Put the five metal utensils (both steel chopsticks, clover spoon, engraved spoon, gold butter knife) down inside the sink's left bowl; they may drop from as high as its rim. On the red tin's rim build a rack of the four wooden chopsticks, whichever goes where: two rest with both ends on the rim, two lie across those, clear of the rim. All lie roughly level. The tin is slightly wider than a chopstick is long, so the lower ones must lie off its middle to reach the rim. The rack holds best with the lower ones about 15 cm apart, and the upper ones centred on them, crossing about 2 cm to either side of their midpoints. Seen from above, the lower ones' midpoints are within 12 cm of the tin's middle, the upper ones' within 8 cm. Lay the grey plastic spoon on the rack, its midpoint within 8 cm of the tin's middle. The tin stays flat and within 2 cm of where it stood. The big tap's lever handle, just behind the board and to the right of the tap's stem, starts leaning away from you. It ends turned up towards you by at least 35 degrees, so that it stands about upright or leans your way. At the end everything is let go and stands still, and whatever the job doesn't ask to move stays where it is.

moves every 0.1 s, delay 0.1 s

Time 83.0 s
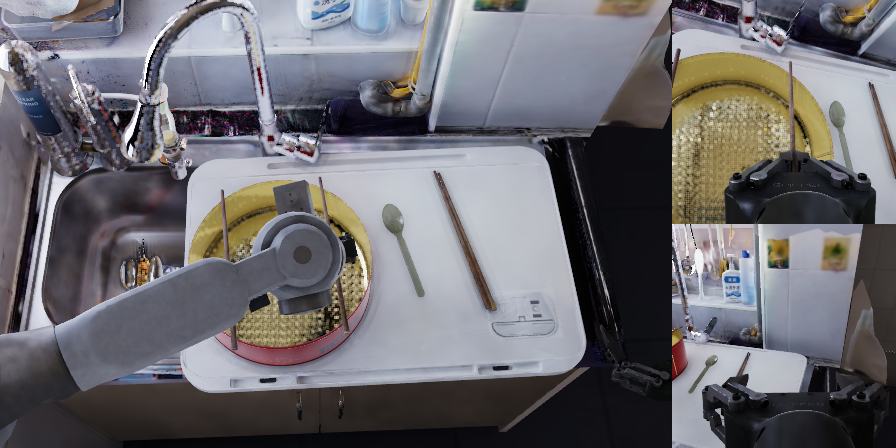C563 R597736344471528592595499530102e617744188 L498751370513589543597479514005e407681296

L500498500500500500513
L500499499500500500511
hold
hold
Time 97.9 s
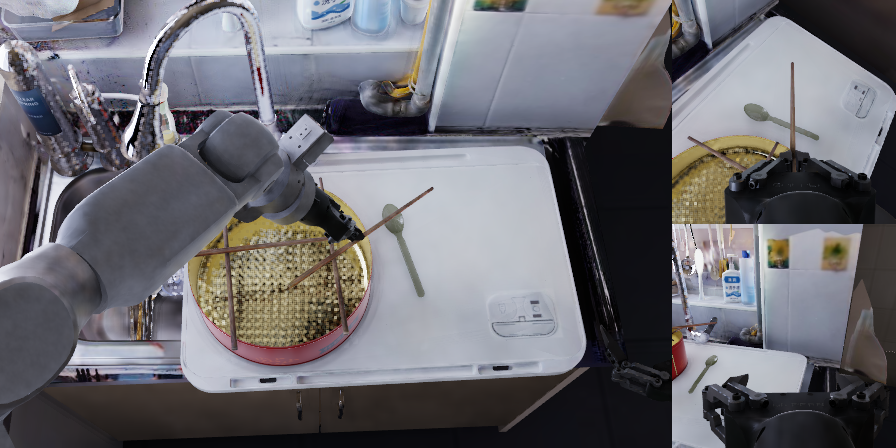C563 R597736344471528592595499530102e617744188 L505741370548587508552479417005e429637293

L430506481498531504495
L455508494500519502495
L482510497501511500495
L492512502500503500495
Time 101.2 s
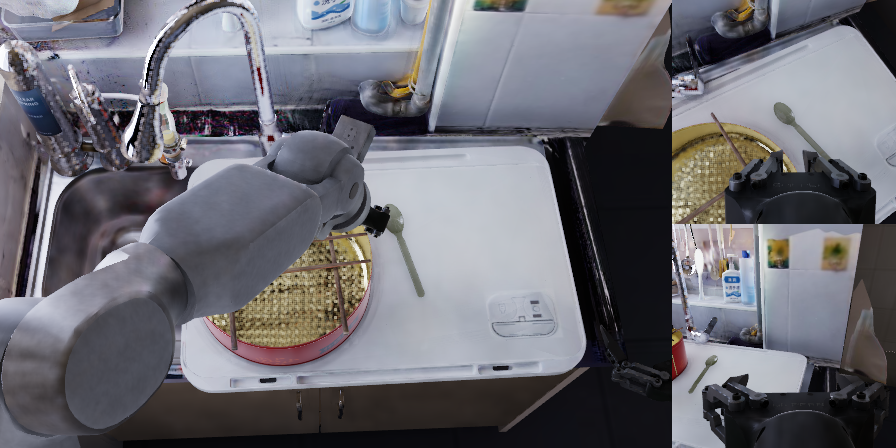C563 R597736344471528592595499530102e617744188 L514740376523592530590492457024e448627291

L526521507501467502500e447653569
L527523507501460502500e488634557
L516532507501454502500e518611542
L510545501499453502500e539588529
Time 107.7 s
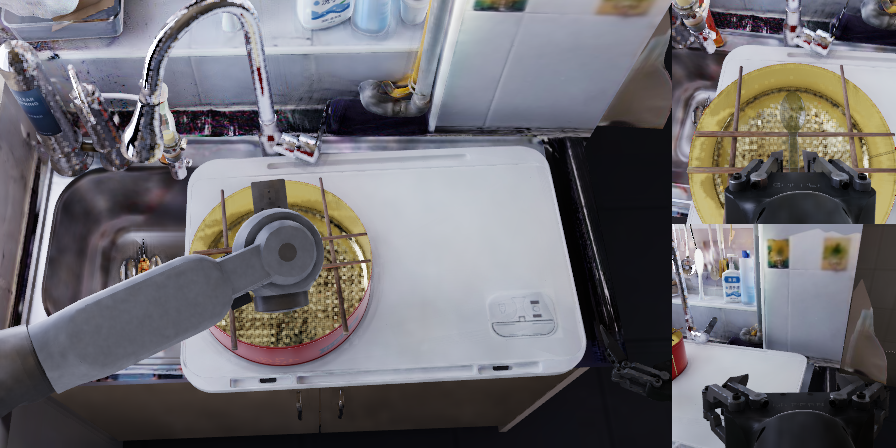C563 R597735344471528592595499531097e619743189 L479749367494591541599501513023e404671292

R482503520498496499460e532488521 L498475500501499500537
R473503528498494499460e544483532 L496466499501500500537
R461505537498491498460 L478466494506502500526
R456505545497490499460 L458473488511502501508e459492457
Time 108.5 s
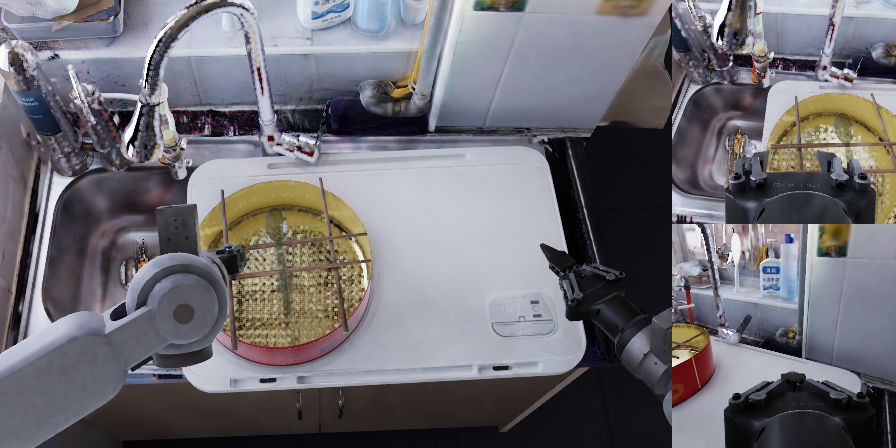C563 R568739371453535581586499550000e642735230 L453730360494581559599500510059e384670264

R455504551498490498500e492501576 L460491480510504500500
R453504551497490499500e486497574 L468493484508503500500
R456508551497492499500 L480495489505502500500
R454509551498492499500 L488497492503501500500
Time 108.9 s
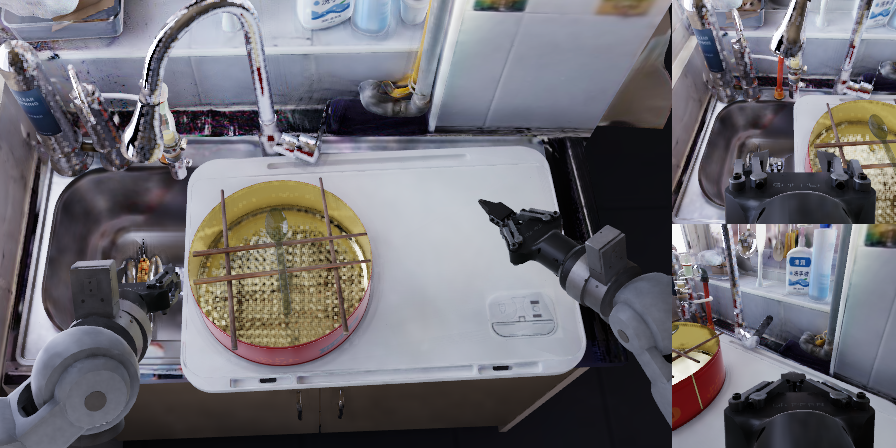C563 R548742390443539572578499562000e637735260 L436726353496572569600500506059e375680239

R454513550497493499500e471492561 L496497497
R457514550497494500500e470486558
R458519549499496499500 L502499500
R459524549499498499500 L502499500
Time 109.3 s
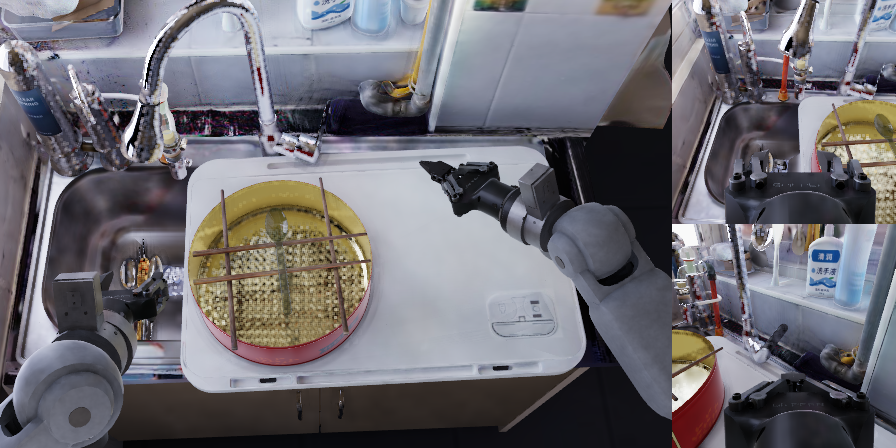C563 R530746407436542565572501570000e625734281 L434726352496571571600500506059e374683233

R457527546 L502499499
R460528546e454490540 L502499499
R467526539e459488533
R474523533
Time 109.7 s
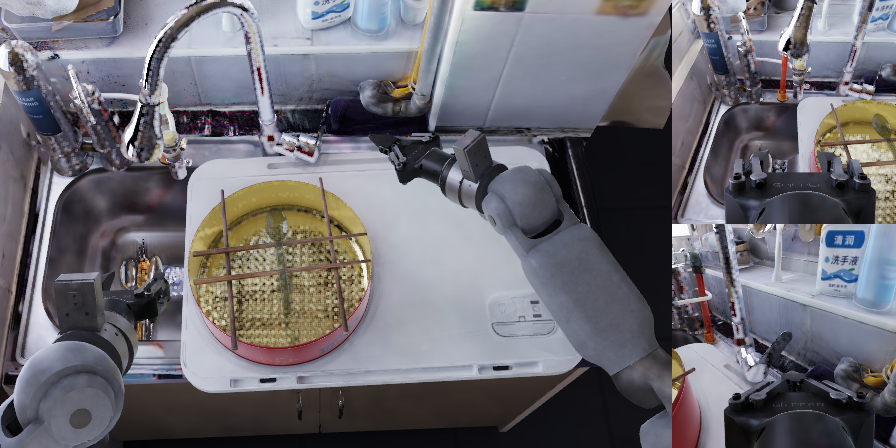C563 R510756427435542563570501571000e604732299 L434726352496570571600500505059e374683233

R484516523
R489511514
R497505507
R500501502
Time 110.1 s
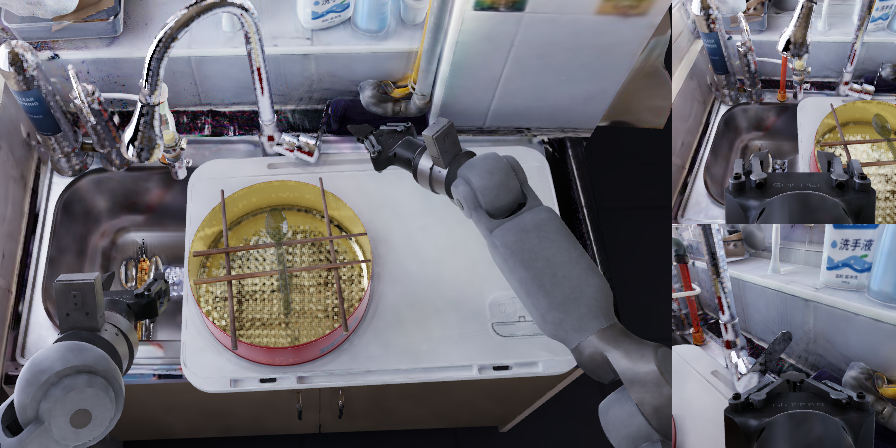C563 R503762435436543564570501571000e593729305 L434726352496570571600500505059e374683233

hold
hold
R496501504
R493503508
R486506514
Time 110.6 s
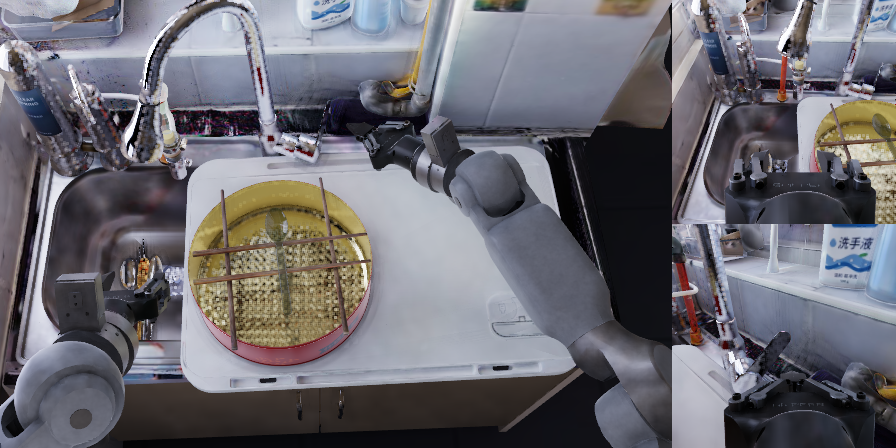C563 R502763436436543564571501571000e591728306 L434726352496570571600500505059e374683233

R483508518
R484504515498499500500
R488499510496499500500
R495491504495499501500
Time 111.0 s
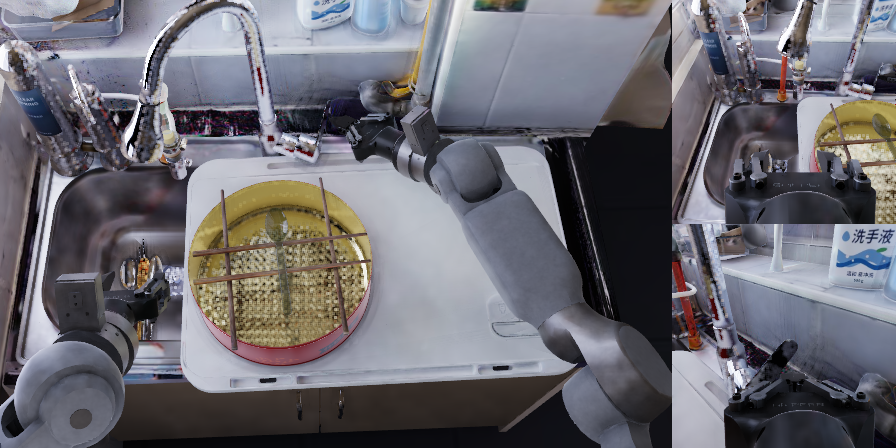C563 R496765440435543562569502572000e582725310 L434726352496570571600500505059e374683233

R496488496493498501500
R497486493493498501500
R494483492494498502500
R491483489494498502500e508487504
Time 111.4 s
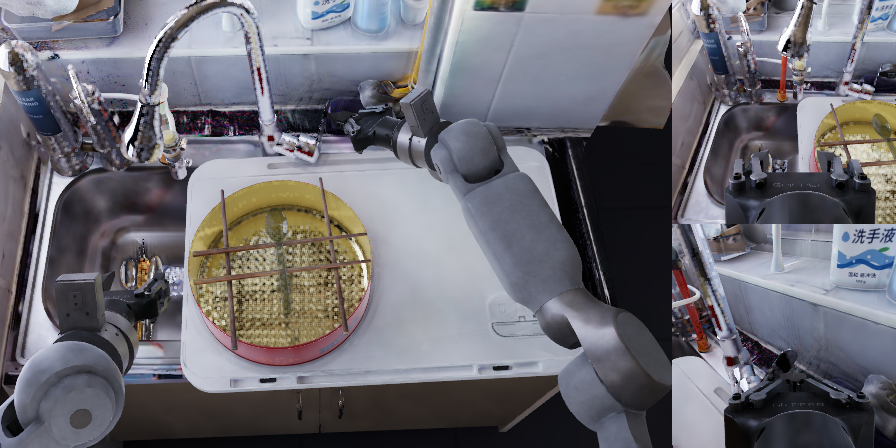C563 R495762439433549556568510573000e580719313 L434726352496570571600500505059e374683233

R490483488494497502500e509486504
R490486487495496500500
R489488486495497502500
R490490486495497502500
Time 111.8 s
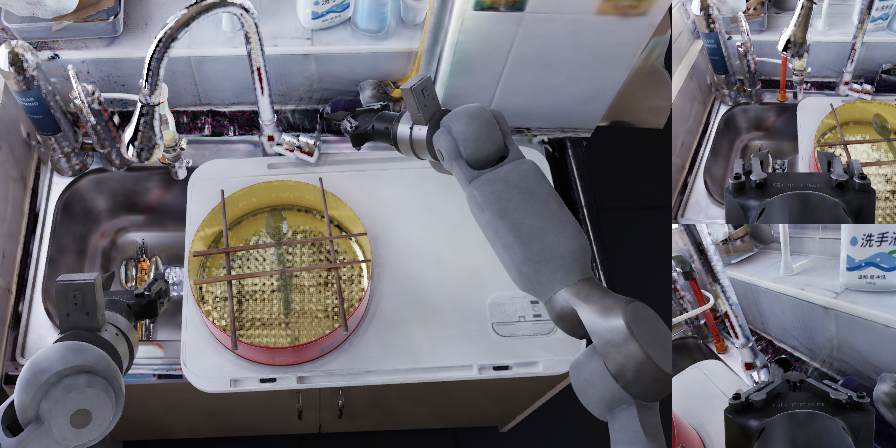C563 R493757435431554549566518573000e582715314 L434726352496570571600500505059e374683233

R490492487496497502500e506491502
R493494492e505492502
R496498497
R497499499
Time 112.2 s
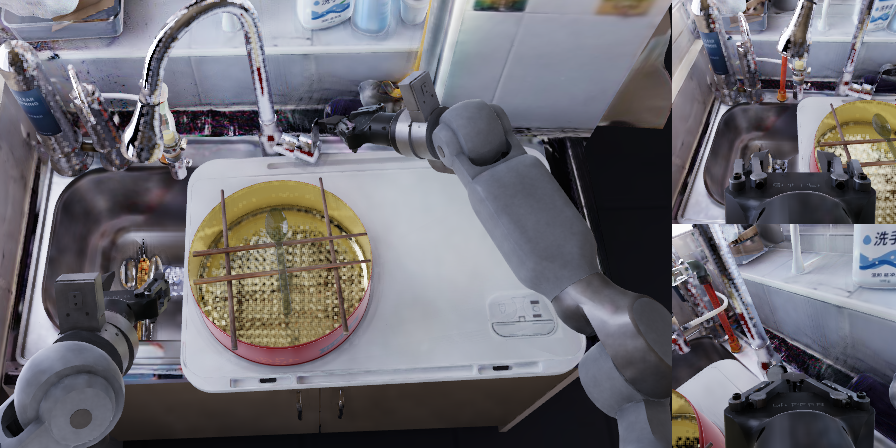C563 R491755431429555545564522574000e584713315 L434726352496570571600500505059e374683233

R498499499
R498499499
R498499499
R498499499
R498499499
R498499499
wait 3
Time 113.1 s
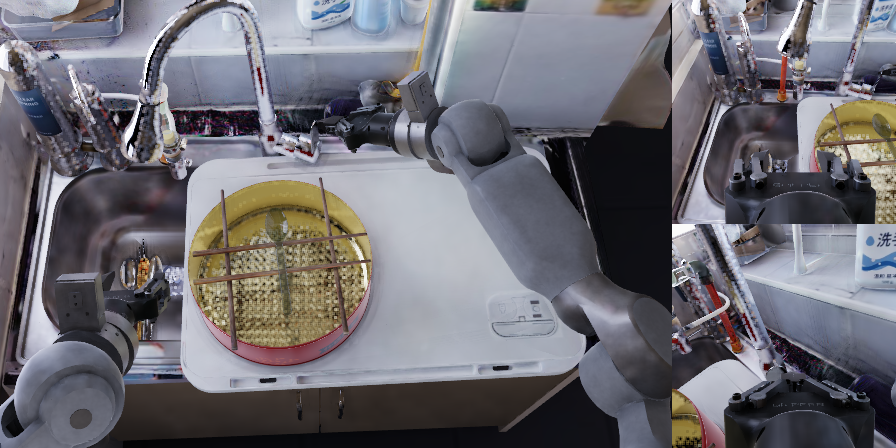C563 R490755431429554545564522574000e585713315 L434726352496570571600500505059e374683233

R505497498
R510494496501501499500
R523489493502502499540
R531486490503502499540
R542482484505502499540e553497481
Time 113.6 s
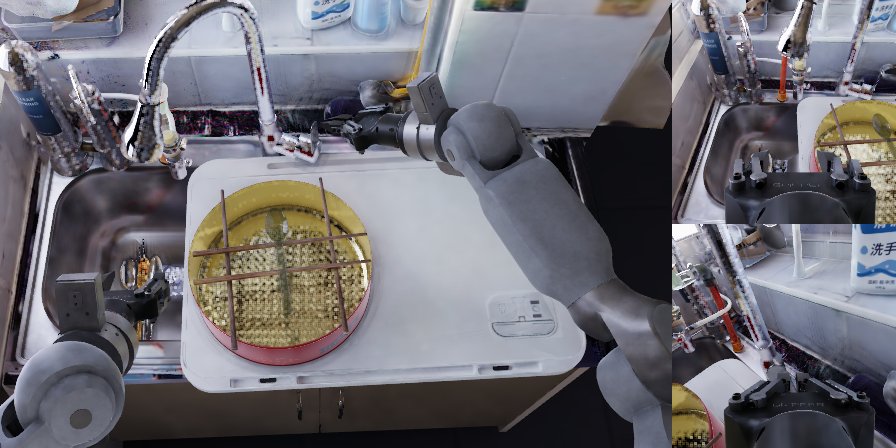C563 R495751428430554547564520574017e592714313 L434726352496570571600500505059e374683233

R545479476506502499532e560495475
R546482475506501497520
R539483475505501499510
R528488483504501499500
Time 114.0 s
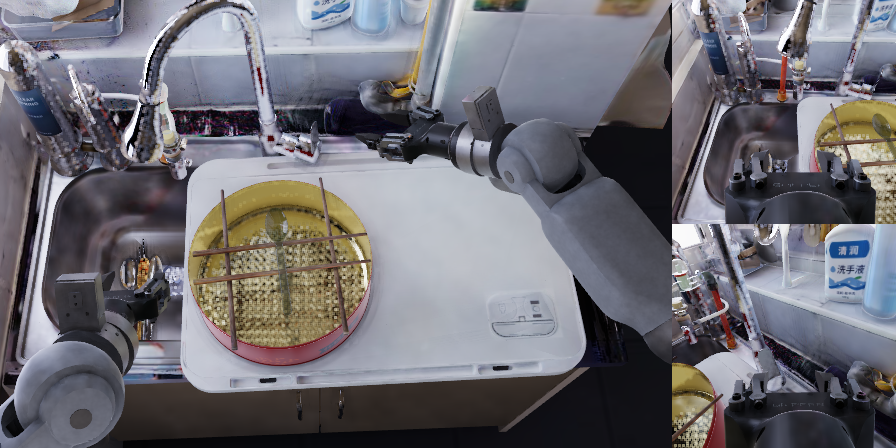C563 R513742421431550552566514574058e612713305 L434726352496570571600500505059e374683233

R519493489e523488487
R508497495e513488495
R507500500
R503501501
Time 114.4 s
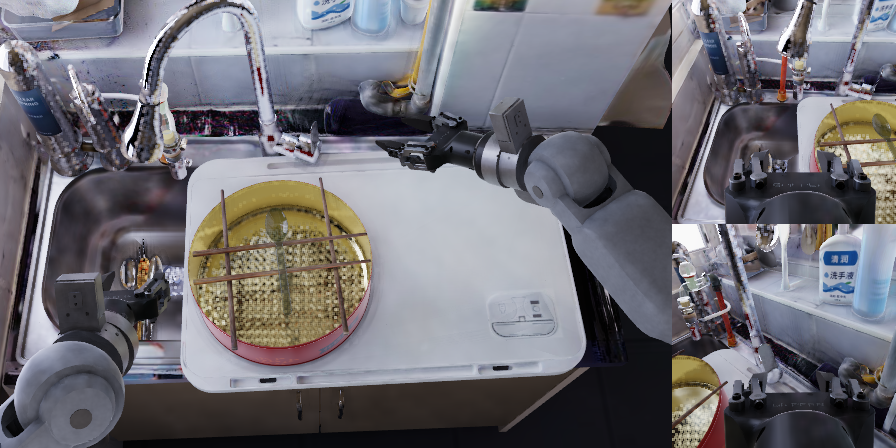C563 R518739417432549554566512574059e621710300 L434726352496570571600500505059e374683233

R504501502
R504501502
R504501502
R502500501
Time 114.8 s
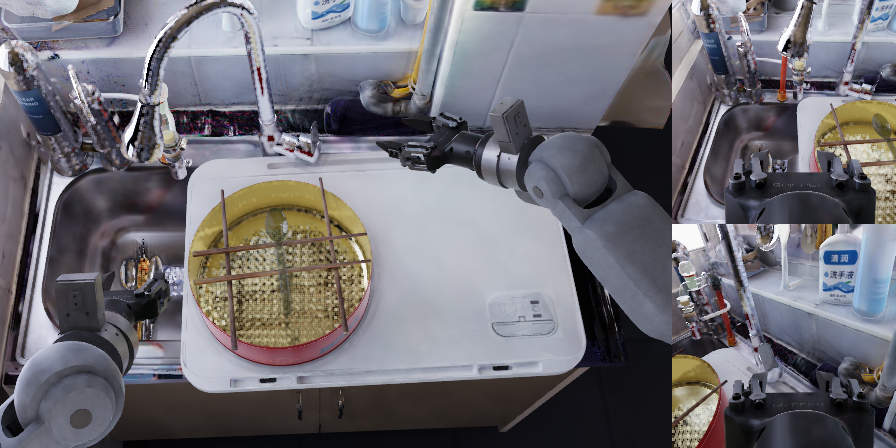C563 R519740417432549554567512574059e621710300 L434726352496570571600500505059e374683233

R501500501
hold
hold
hold
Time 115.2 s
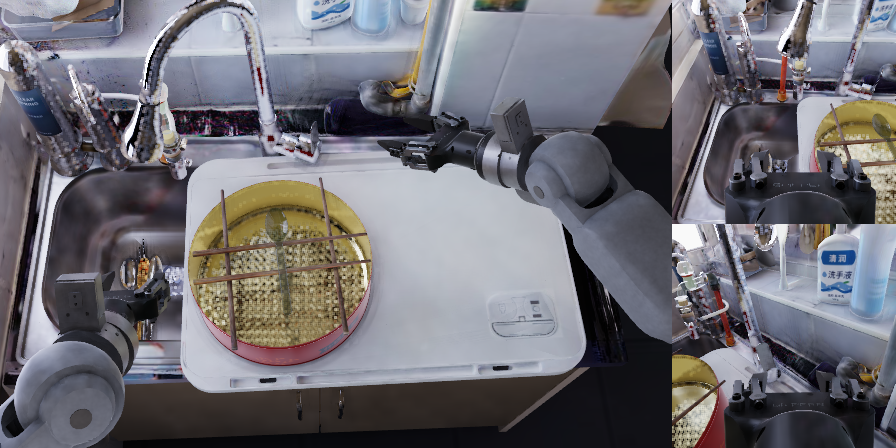C563 R519740417432550554567511573059e621710300 L434726352496570571600500505059e374683233

hold
hold
hold
hold
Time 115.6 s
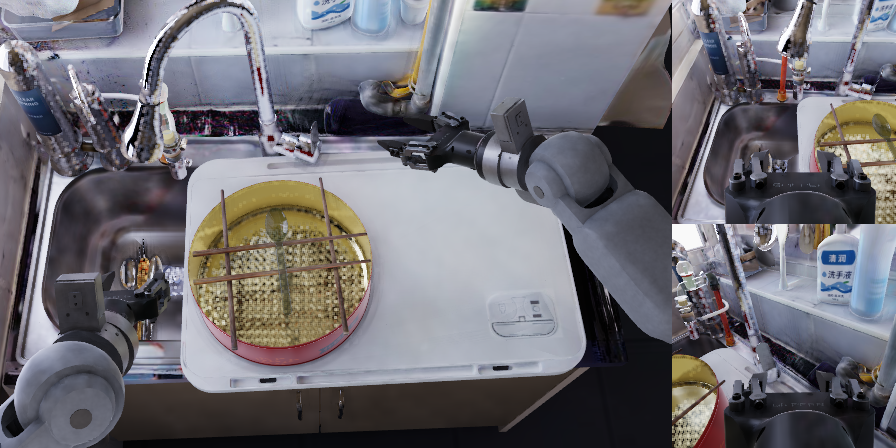C563 R519740417432550554567511573059e621710300 L434726352496570571600500505059e374683233

hold
hold
hold
hold
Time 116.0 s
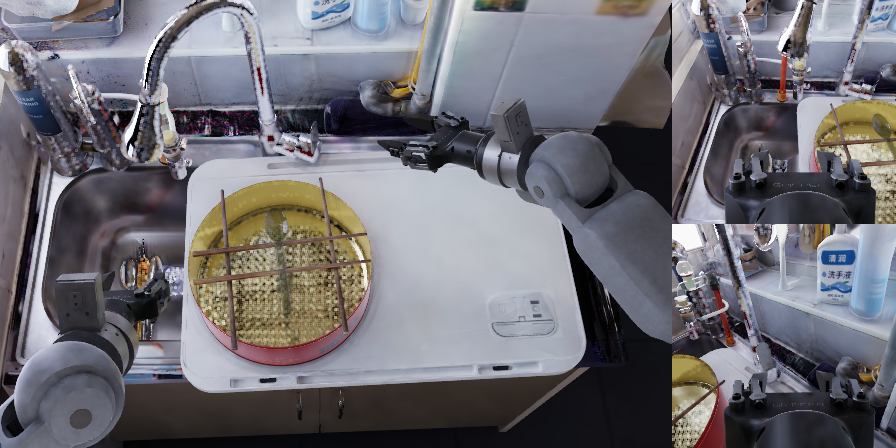C563 R519740417432550554567511573059e621710300 L434726352496570571600500505059e374683233

hold
hold
hold
hold
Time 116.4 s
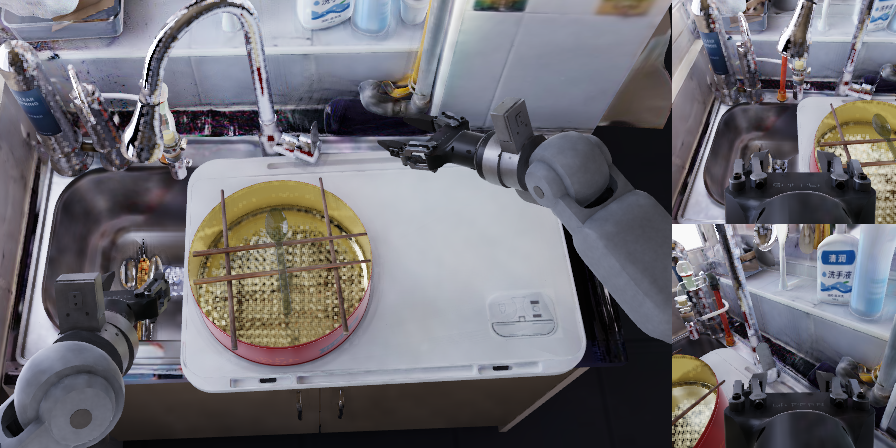C563 R519740417432550554567511573059e621710300 L434726352496570571600500505059e374683233

done
